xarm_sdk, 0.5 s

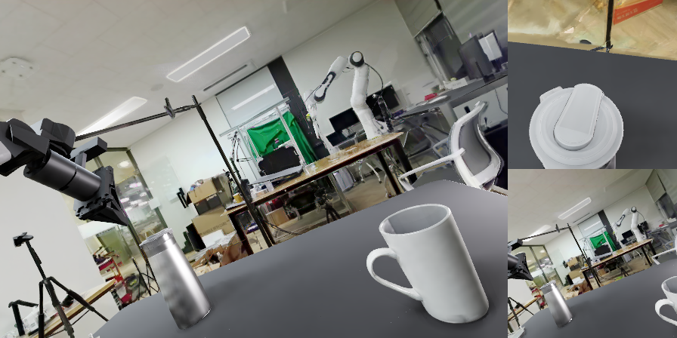R 513 139 300, 78 21 -58, 26 -97 0, 0. Camera 105 -343 274, 94 35 0, 32 -84 -45
arm.set_servo_cartesian([512.8, 139.0, 300.1, 179.8, -54.3, 15.1])
arm.set_gripper_position(0)

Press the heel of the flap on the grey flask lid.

arm.set_servo_cartesian([510.6, 141.8, 283.5, 180.5, -51.2, 15.1])
